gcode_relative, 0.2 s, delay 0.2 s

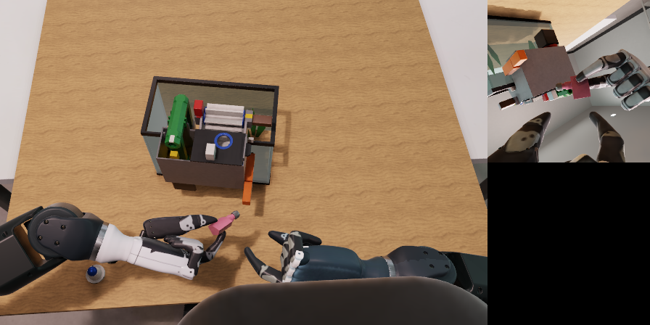R 303 0 251, 72 65 -24, -57 75 34, 41, tips 11 90 175, 12 146 182, -3 97 122, -22 100 124, -41 101 123. L 339 60 224, 54 -84 -5, -75 -46 -48, 14, tips -10 100 174, -10 136 185, 4 98 123, 23 100 124, 41 103 123. Camera 109 34 886, 45 -2 -89, -5 -100 0

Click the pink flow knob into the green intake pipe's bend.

T1 G91 G1 X4.7 Y-26.9 Z2.8 A1.3 B3.3 C-3.6 S46.8
T2 G91 G1 X6.1 Y7.9 Z2.2 A-2.7 B0.9 C4.5 S0.0
